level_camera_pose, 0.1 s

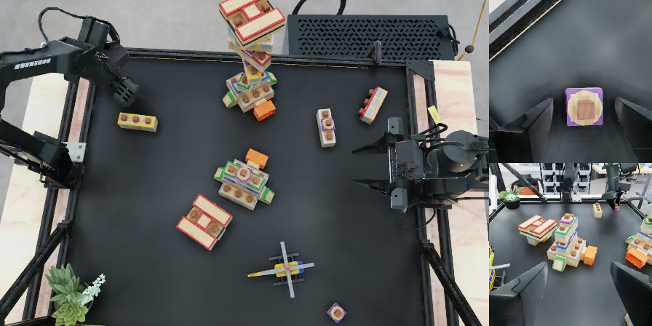R 233 759 214, -94 33 6, 7 1 100, 57. L -336 943 505, 23 94 25, 74 0 -67, 56. Camera 959, 0 96 28, 100 0 0
R558690304406533506507501600057 L416736376523594525574500433056

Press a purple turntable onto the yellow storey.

R558690304406533506507501600058 L416736376523594524574499433057
